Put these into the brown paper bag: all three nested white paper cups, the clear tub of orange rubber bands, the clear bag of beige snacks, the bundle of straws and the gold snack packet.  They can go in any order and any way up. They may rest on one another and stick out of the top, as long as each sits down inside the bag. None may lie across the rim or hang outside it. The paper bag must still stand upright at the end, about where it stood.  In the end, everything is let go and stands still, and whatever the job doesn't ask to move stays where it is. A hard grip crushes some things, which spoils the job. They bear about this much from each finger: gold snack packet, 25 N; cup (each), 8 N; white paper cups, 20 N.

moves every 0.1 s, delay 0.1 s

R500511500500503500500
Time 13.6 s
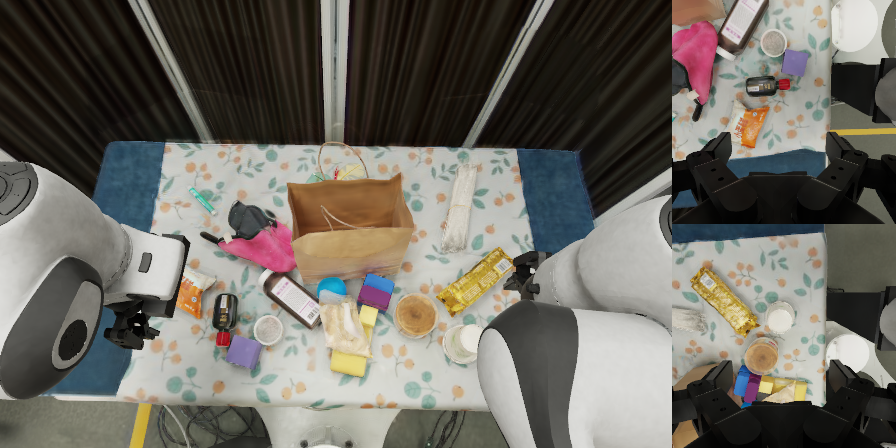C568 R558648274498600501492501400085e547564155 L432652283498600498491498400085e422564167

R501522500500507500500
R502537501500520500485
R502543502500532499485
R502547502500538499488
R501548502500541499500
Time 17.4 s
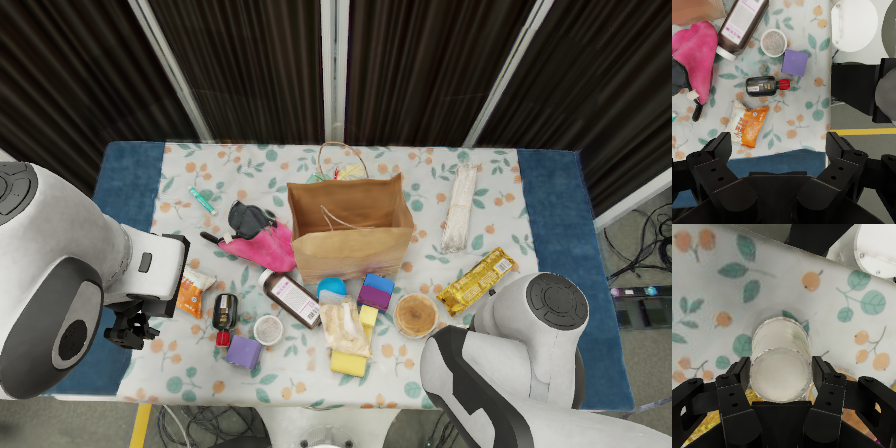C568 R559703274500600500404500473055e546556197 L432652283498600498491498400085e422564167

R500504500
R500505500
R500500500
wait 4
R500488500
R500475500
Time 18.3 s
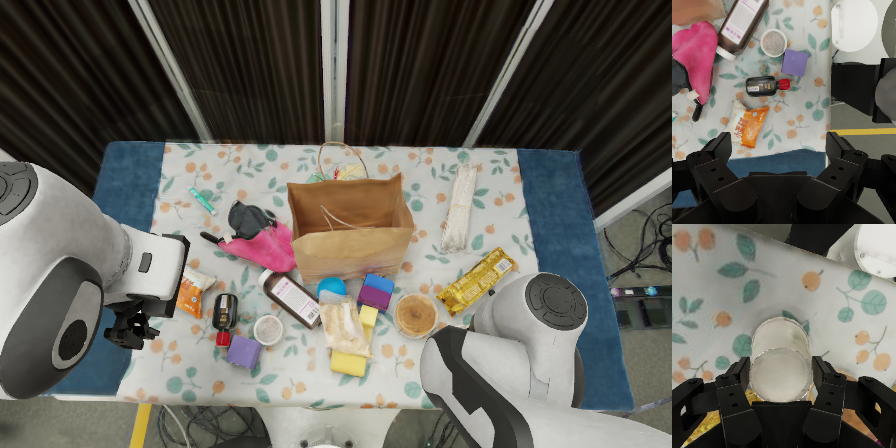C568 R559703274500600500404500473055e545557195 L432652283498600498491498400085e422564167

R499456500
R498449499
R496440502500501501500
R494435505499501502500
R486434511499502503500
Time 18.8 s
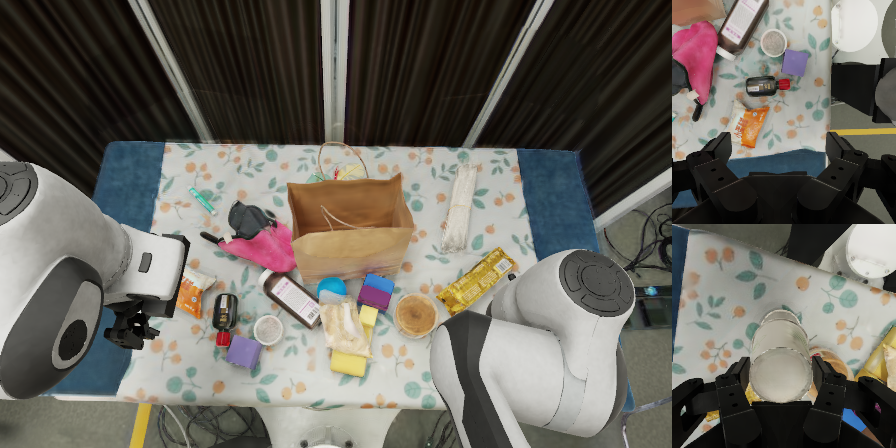C568 R559678275500600500403500474055e538559174 L432652283498600498491498400085e422564167

R480436515498504504500
R470443523498504504500
R465447528498504504500
R458457535499504504500
R455465538498504504500
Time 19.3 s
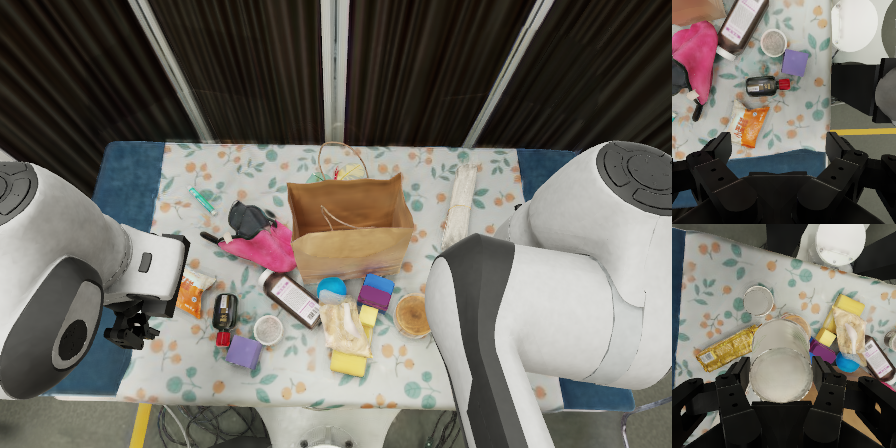C568 R545647286494600499402494481055e537560170 L432652283498600498491498400085e422564167

R451475542498504504500
R448480545499504504500
R447489546499504504500
R447495546499504504500
R451502543499503503500
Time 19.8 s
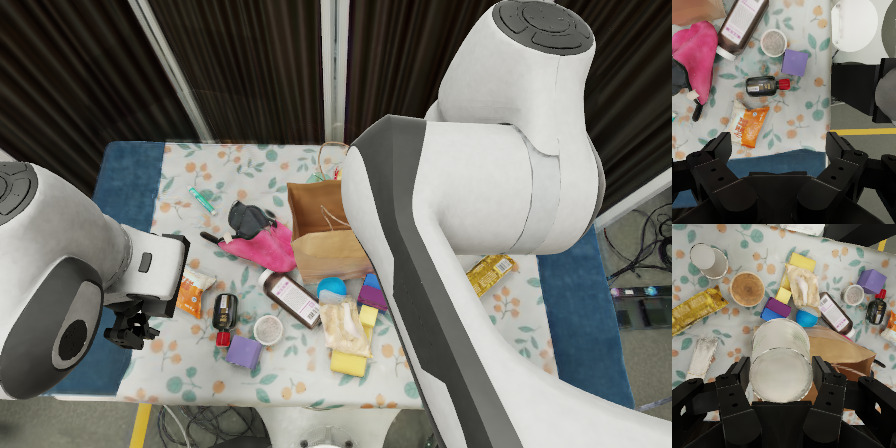C568 R519636308487599498402487488055e541557190 L432652283498600498491498400085e422564167

R458506539
R471506528
R479505520
R493502509
R498501504
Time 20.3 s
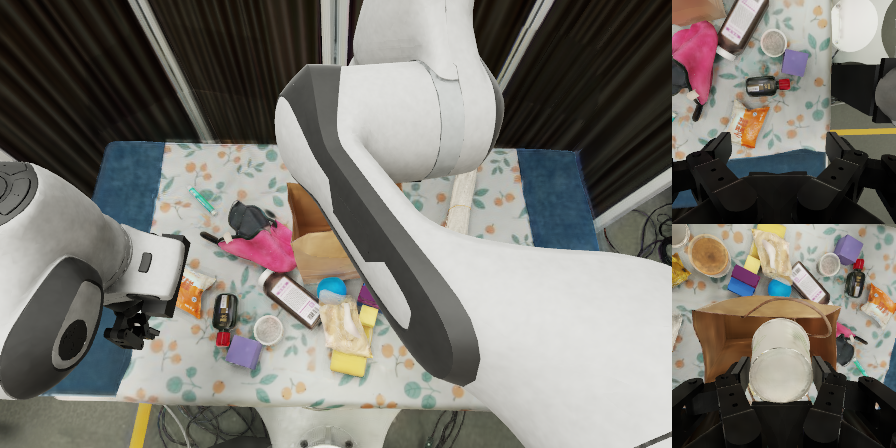C568 R502638323485599498402485490055e544558210 L432652283498600498491498400085e422564167

hold
hold
R500506503500501501500
R499511505500502501500
R497519504
R495522502
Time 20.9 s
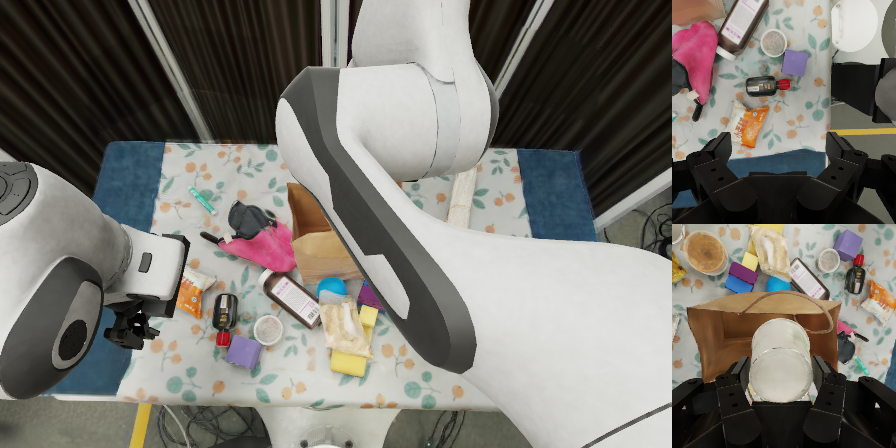C568 R502641325484599498402484492055e544559212 L432652283498600498491498400085e422564167

R493537501
R491550501
R490563501
R490563501
R490561501
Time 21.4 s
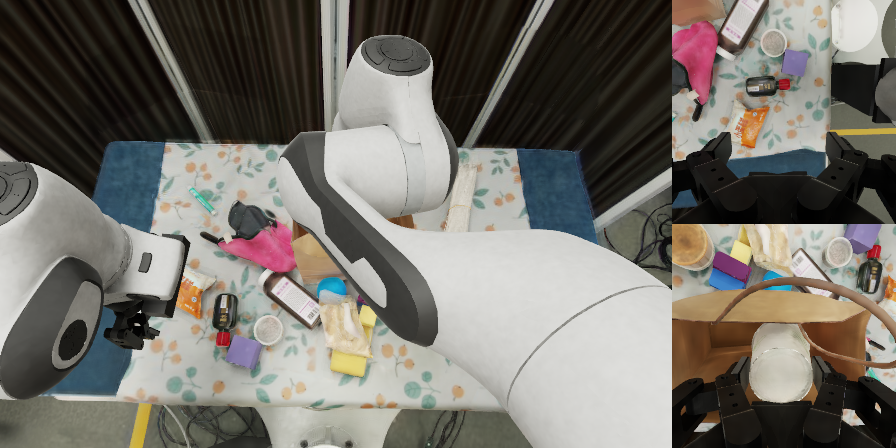C568 R498664324484599497402484492055e545562219 L432652283498600498491498400085e422564167

R490562501
R491559501
R492554502
R494538502
R495526502
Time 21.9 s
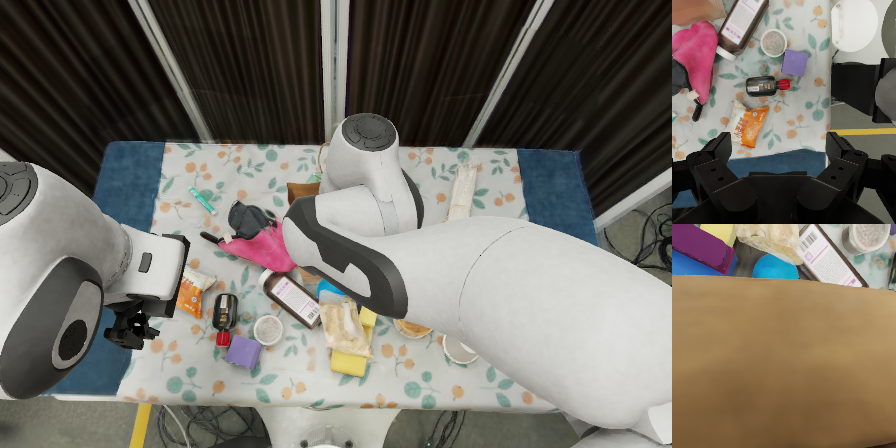C568 R493694324484599498402484492055e546568234 L432652283498600498491498400085e422564167

R498510501501500499509
R500503501501500499509
R500500501501500500506
Re495499498
Re495499498
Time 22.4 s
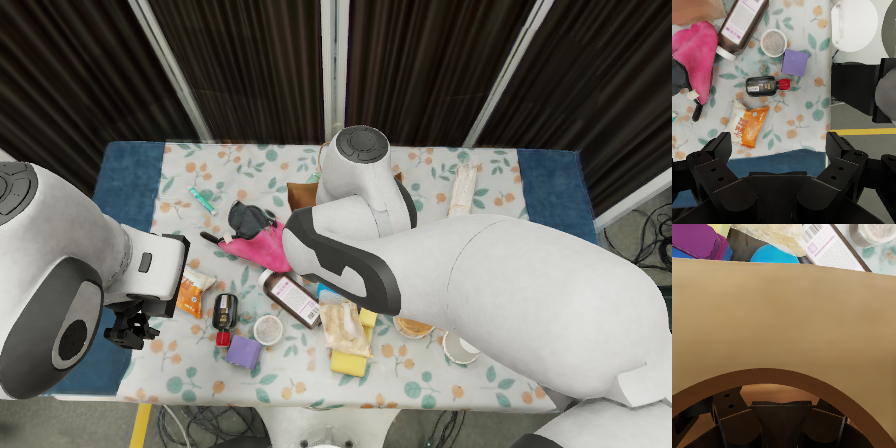C568 R493698324484599499402484492064e545571237 L432652283498600498491498400085e422564167

hold
hold
R502501501
hold
hold
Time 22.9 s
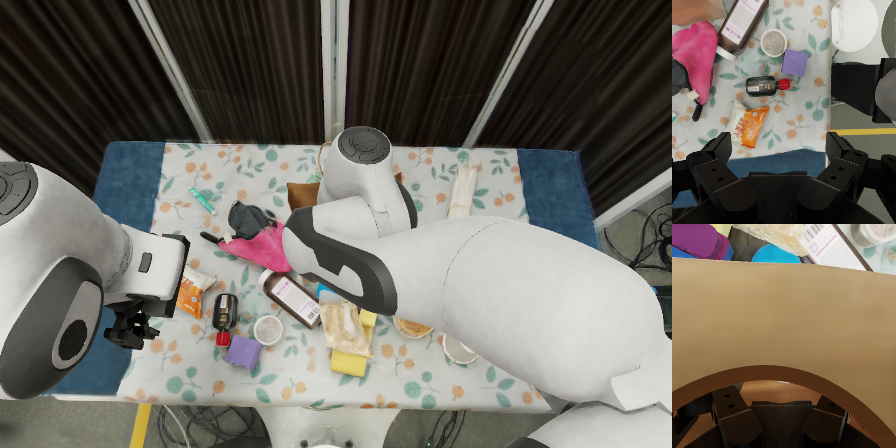C568 R493698324484599499402484492064e544570237 L432652283498600498491498400085e422564167

hold
hold
hold
hold
hold
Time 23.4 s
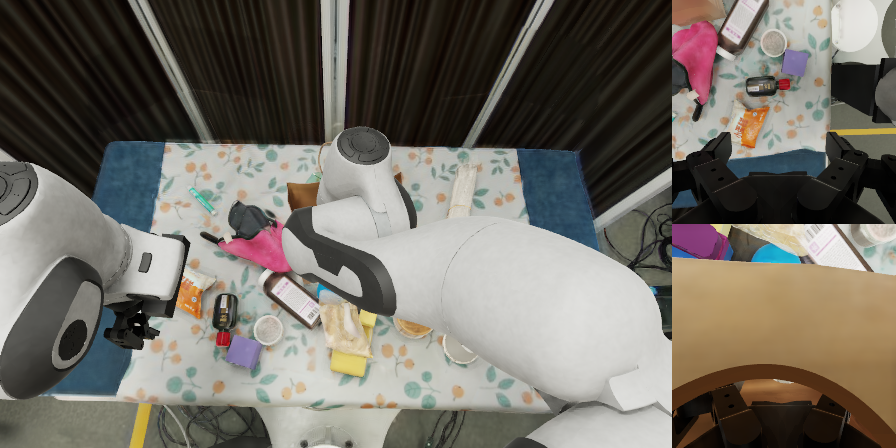C568 R493698324484599499402484492064e544570236 L432652283498600498491498400085e422564167

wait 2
R501488500
R503476500
R508453499
R510440499
R511433499
R511434499
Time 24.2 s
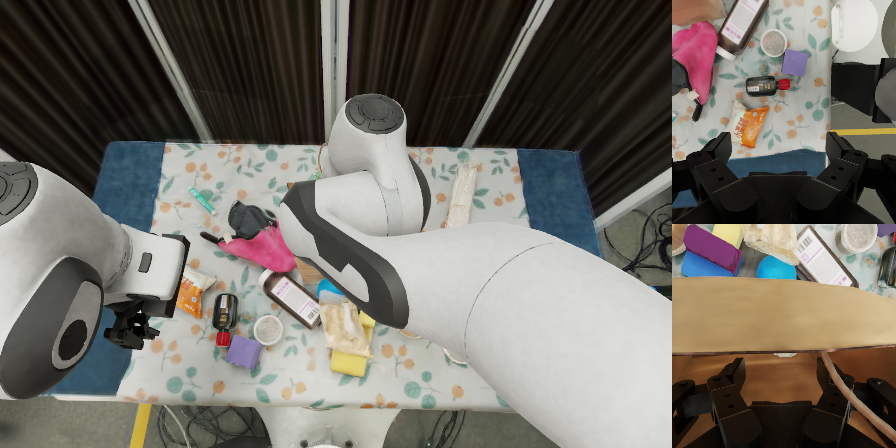C568 R496678325484599500402484492064e544564226 L432652283498600498491498400085e422564167

R515438496
R518441493
R532458479499499498500
R544473468499498497500
R553496459500497497506
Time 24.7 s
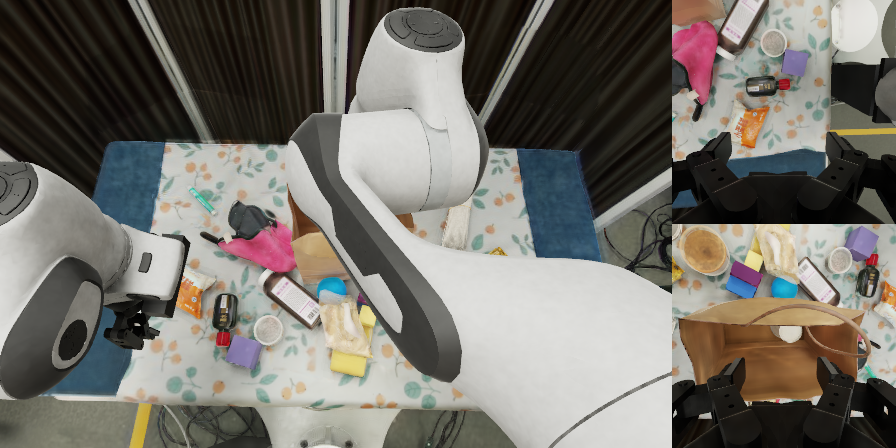C568 R507649320486599499402486490064e544558208 L432652283498600498491498400085e422564167

R553508457500496497506
R550520457500496497500
R549525459501497497500
R547530460502497496500
R545534461501496496500
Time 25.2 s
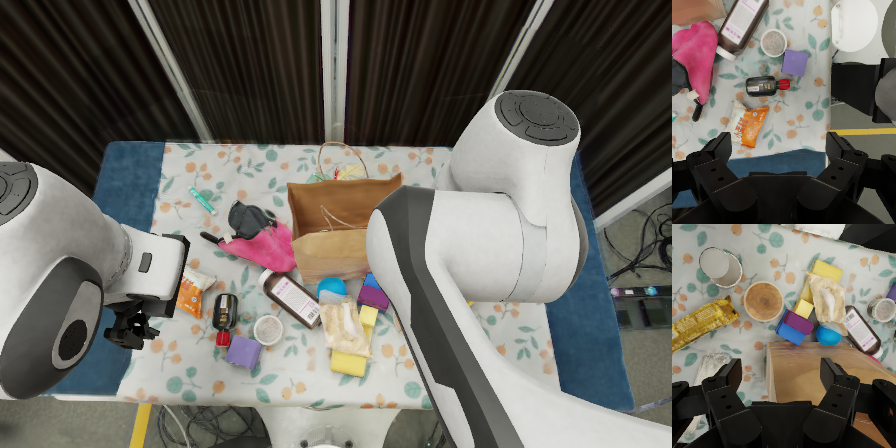C568 R533656298491600498402491484070e542557186 L432652283498600498491498400085e422564167

R542540464501496496500e503503477
R542543466501497496500e504502484
R538549469502496496500
R533552471502496496500
R525551479501498497500
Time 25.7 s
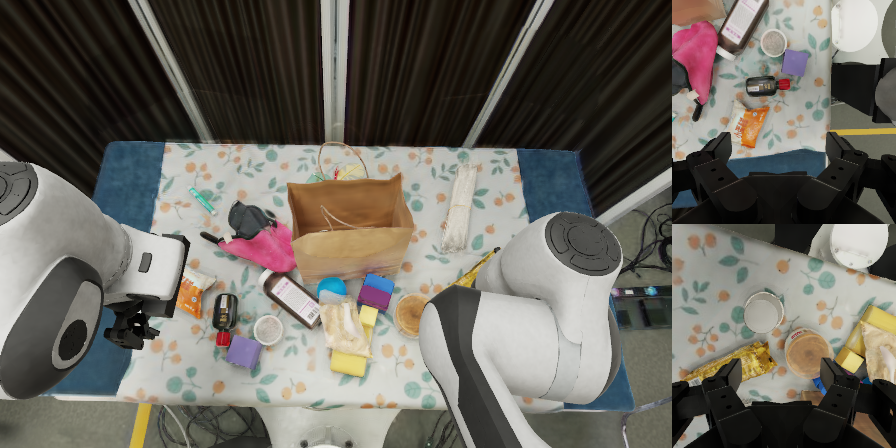C568 R553678280497600499403497477070e543558178 L432652283498600498491498400085e422564167

R518549486500499498500
R509536496
R505526499
R502510500
R501503499
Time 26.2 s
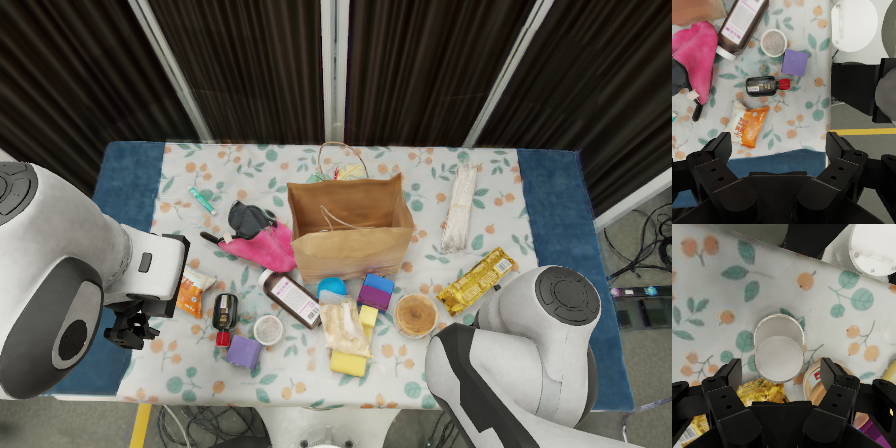C568 R559698274499600500403499475070e546556190 L432652283498600498491498400085e422564167

hold
hold
hold
hold
hold
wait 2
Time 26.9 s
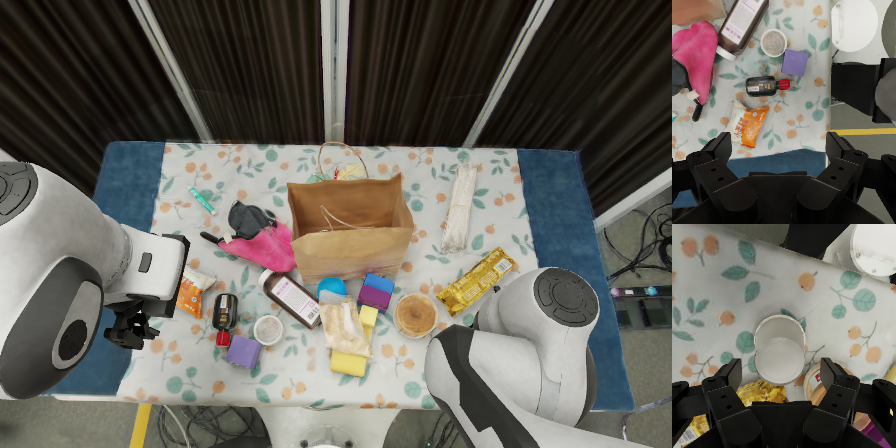C568 R559698274500600500403500475070e546556190 L432652283498600498491498400085e422564167

hold
R500503500
R500506500
R500506501
R500507501500500500483
R500507501500500500483
R500506501500500500487
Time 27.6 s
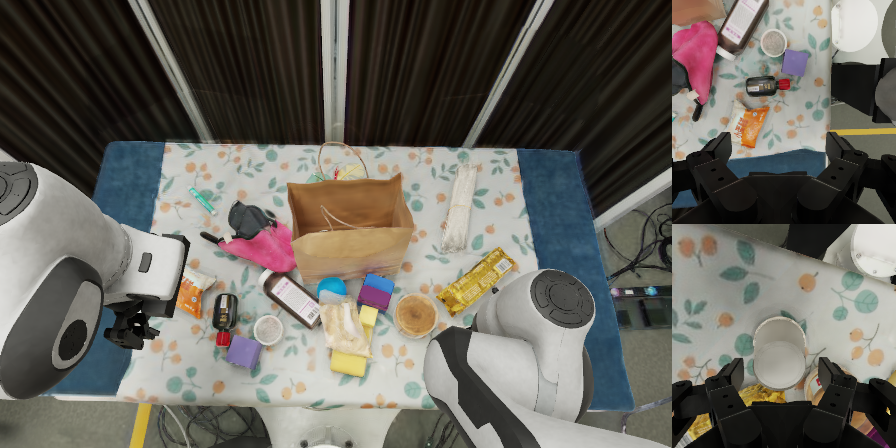C568 R559700274500600499403500475062e546556193 L432652283498600498491498400085e422564167

R500505501
R500505501
R500507501
R500508501
R501506501
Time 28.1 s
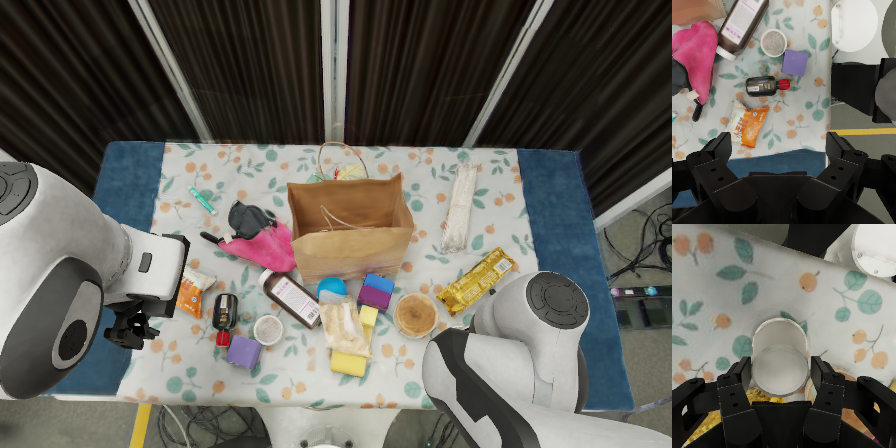C568 R559703274500600499403499475054e547556196 L432652283498600498491498400085e422564167

R500504501
R500503501
R500503501
R500503501
R500504501
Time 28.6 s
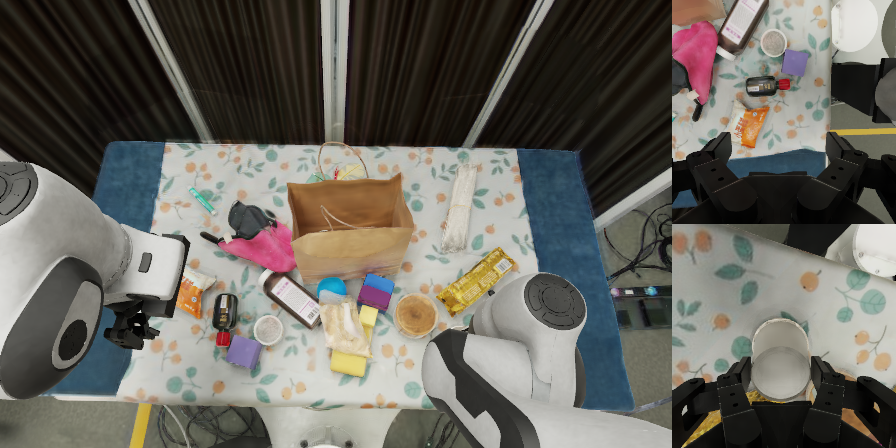C568 R559704274500600499403500475054e548556198 L432652283498600498491498400085e422564167

R500504501
R500504501
R500504501
R500504501
R500504501
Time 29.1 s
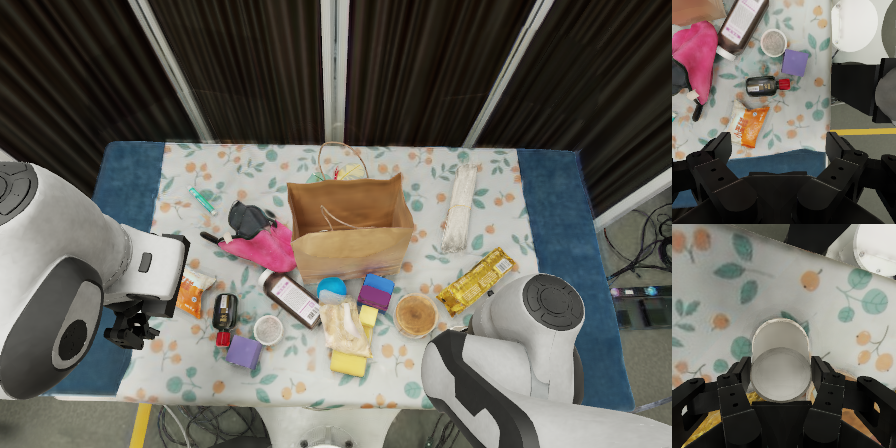C568 R559705274500600499403500475054e548556198 L432652283498600498491498400085e422564167

R500500500
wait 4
R500488500
R500475500
R499456500
R498448500
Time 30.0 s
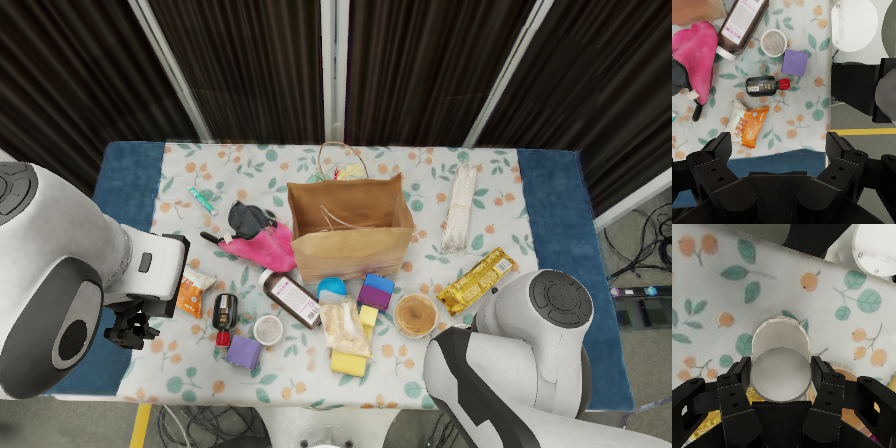C568 R559698274500600500403500475054e546557191 L432652283498600498491498400085e422564167

R495438503500501500500
R493434505
R485433511500502498500
R479435516500504497500
R470442525500504496500
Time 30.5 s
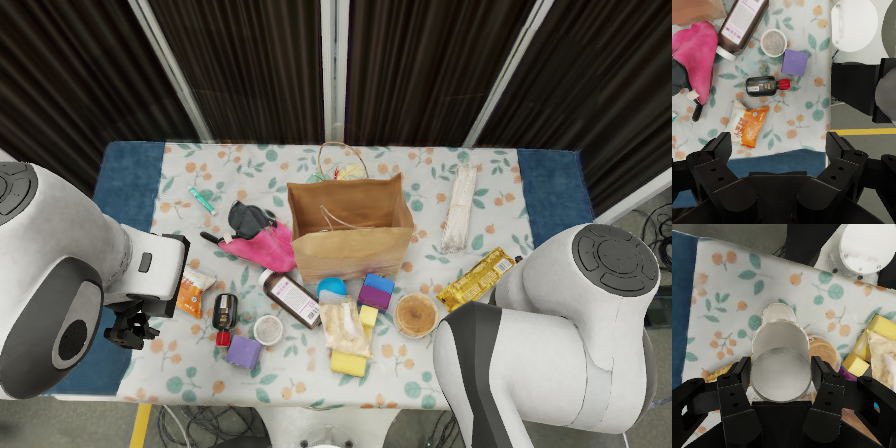C568 R555665278502600501402502478054e539561167 L432652283498600498491498400085e422564167

R466447529500504496500
R460457536500504496500
R455464539499504496500
R451473543499504497500
R450478545500504496500
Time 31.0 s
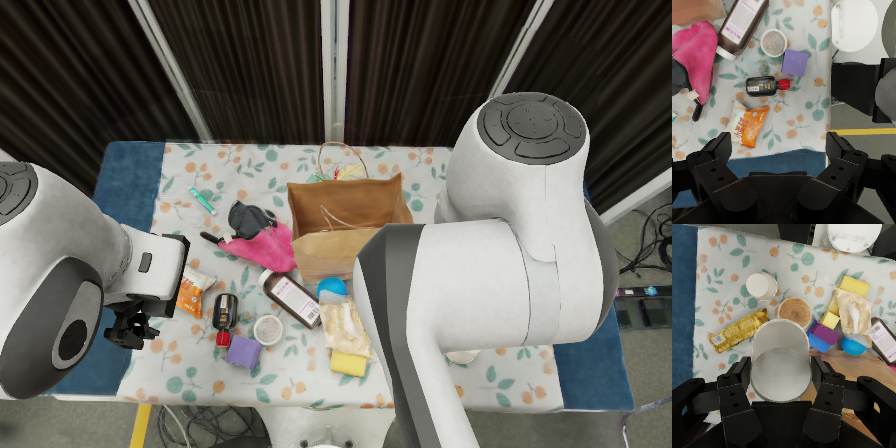C568 R535641295509600502402509485054e538559176 L432652283498600498491498400085e422564167

R449488547500504496500
R447494547500504496500
R451500544500503498500
R457503541500502498500
R470505528
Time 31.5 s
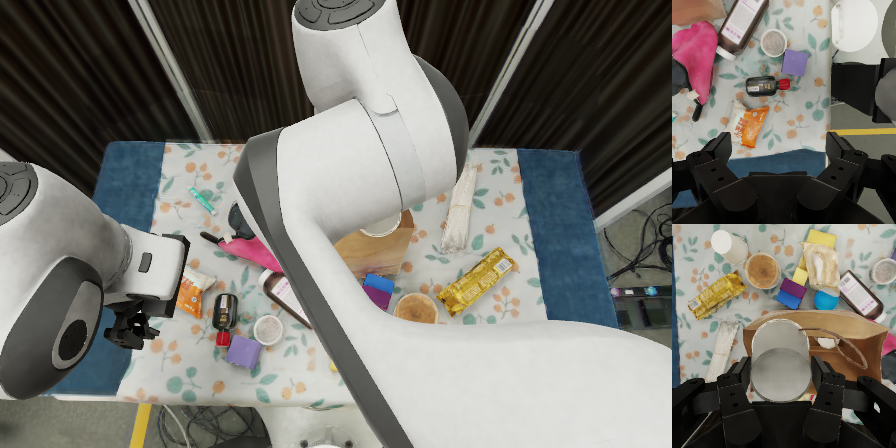C568 R509637318515599502401515491054e541558204 L432652283498600498491498400085e422564167

R478505520
R492502508
R498499503
hold
hold
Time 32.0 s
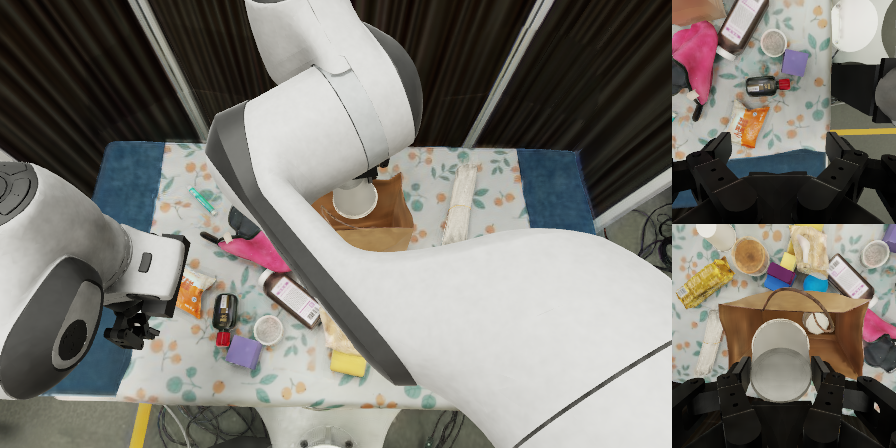C568 R502638325516599501402516492054e543560216 L432652283498600498491498400085e422564167

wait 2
R502513501
R504524501
R507545502
R509556503
R510563503
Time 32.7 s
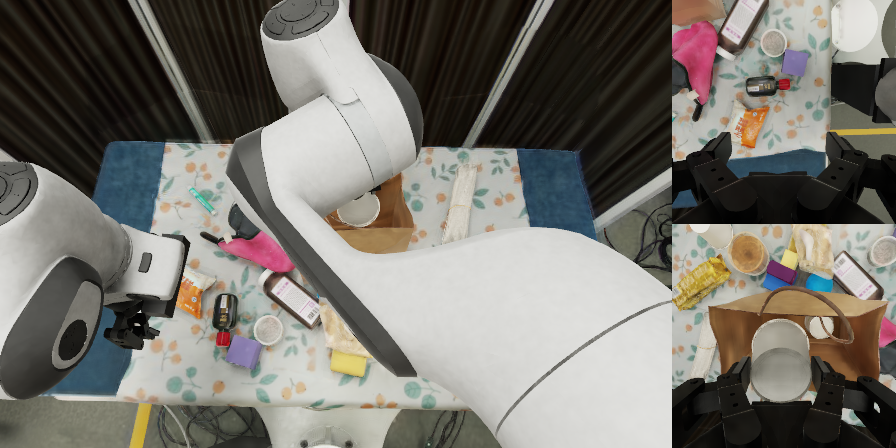C568 R504650325516599500402516492054e543561219 L432652283498600498491498400085e422564167

R509563503
R509561502
R509561502
R508558503
R507554503e494514524
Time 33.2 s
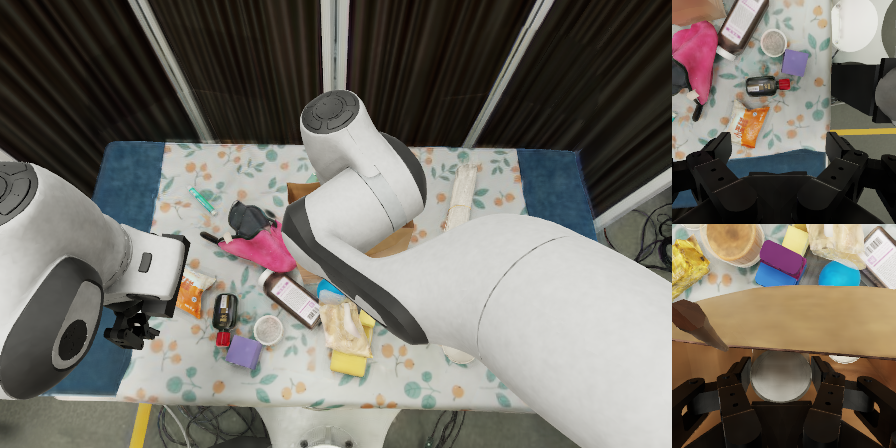C568 R509683325516599500402516492054e546566229 L432652283498600498491498400085e422564167

R505538503e490510516
R503525501
R501509501500500500509
R501503501500500500509
R499500501500500500506
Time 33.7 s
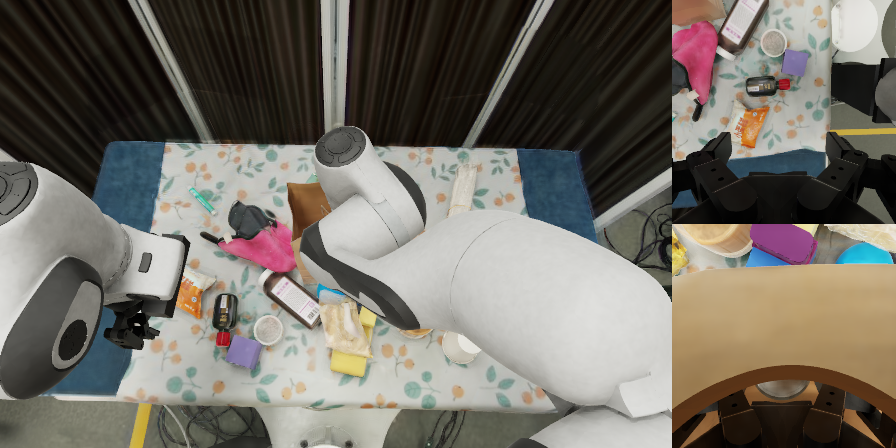C568 R512698325516599501402516492059e544570236 L432652283498600498491498400085e422564167

Re494499498
Re494499498
hold
hold
hold
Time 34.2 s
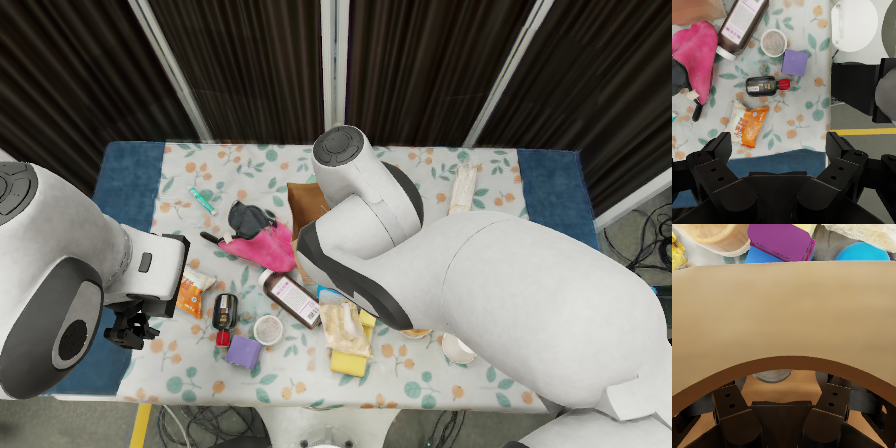C568 R511698326516599501402516492062e543570236 L432652283498600498491498400085e422564167

hold
hold
hold
hold
hold
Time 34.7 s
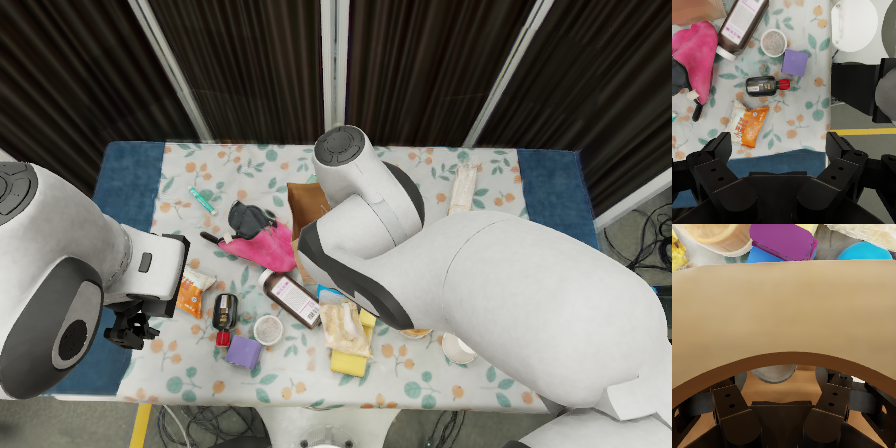C568 R512698326516599500402516492062e543570236 L432652283498600498491498400085e422564167

hold
hold
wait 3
R498488500
R496476500
R493454499
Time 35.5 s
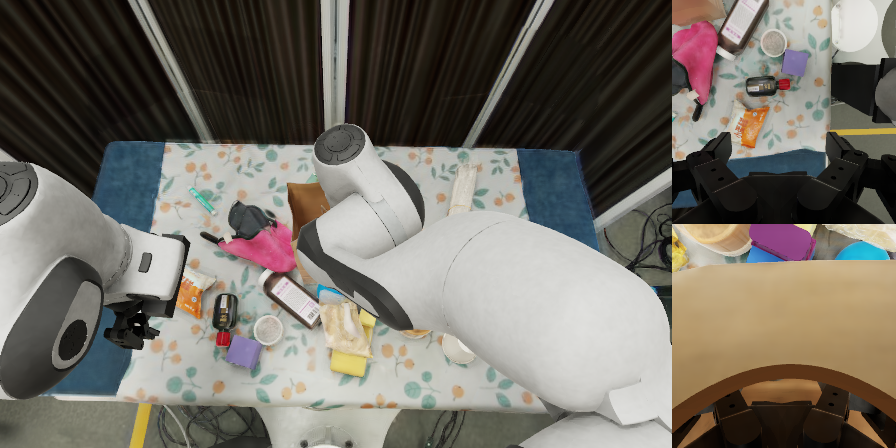C568 R511696326516599501402516492062e543569234 L432652283498600498491498400085e422564167

R491442498
R490434498
R490434498
R494439495
R498442493499499500500
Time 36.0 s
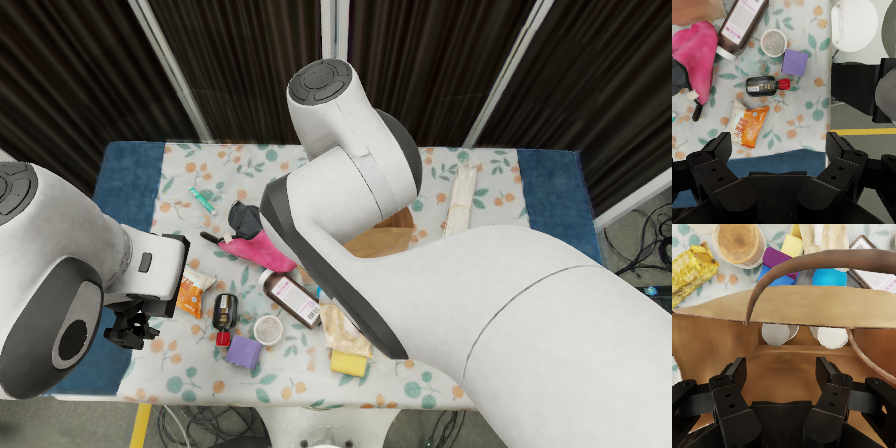C568 R506664325516599501402516492062e542562220 L432652283498600498491498400085e422564167

R515460479499497501500
R529475468499496502500
R545499458500495503500
R548511457500493503500
R548524457500492504508
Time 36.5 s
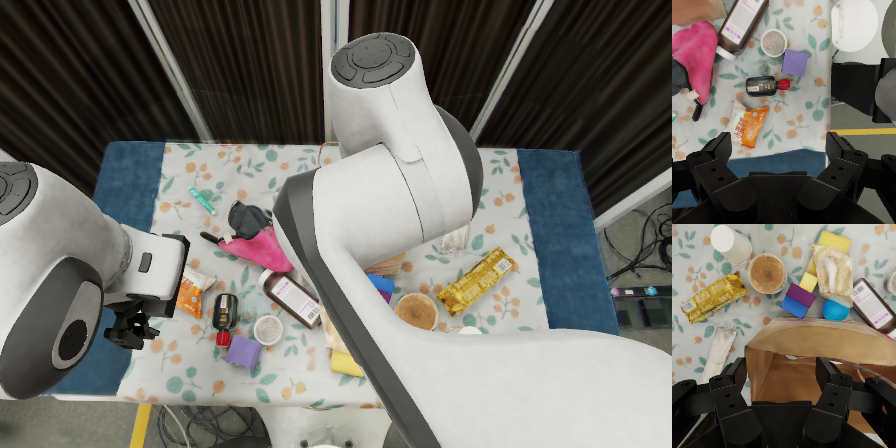C568 R519649311513599501402513485062e544557199 L432652283498600498491498400085e422564167

R547528459500492504508e515500458
R545533462500492504506e516502465
R543536463499492503500
R541541467500492503500
R540544468500492503500
